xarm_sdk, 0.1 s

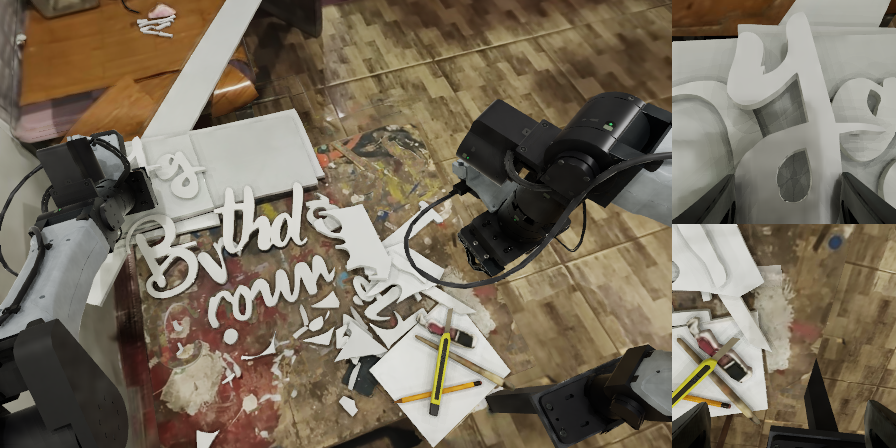R 242 -191 176, -1 -2 -100, 18 -98 2, 75. L 599 301 74, 70 -6 -72, -9 -100 0, 51. Camera 131 88 695, 39 -15 -91, -35 -94 0
right.set_servo_cartesian([242.1, -191.2, 176.1, 179.1, 0.5, 10.2])
right.set_gripper_position(650)
left.set_servo_cartesian([599.0, 301.5, 73.5, -179.7, -44.3, -5.2])
left.set_gripper_position(442)

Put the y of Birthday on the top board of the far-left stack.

right.set_servo_cartesian([278.7, -156.4, 177.3, 180.0, -2.9, 7.1])
right.set_gripper_position(696)
left.set_servo_cartesian([599.2, 301.7, 65.9, -179.6, -44.2, -5.2])
left.set_gripper_position(399)
